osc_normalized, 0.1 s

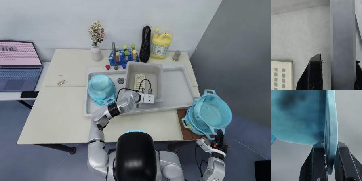R 119 -421 232, 90 -43 1, -1 0 100, 5. L 347 -90 145, 31 -57 -76, -89 11 -44, 15. Camera -21 27 868, 51 -7 -86, -4 -100 5

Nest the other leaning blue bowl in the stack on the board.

[-0.001, 0.004, -0.036, -0.007, 0.006, 0.002, 1.00, 0.000, 0.000, 0.000, 0.000, 0.000, 0.000, 0.99]
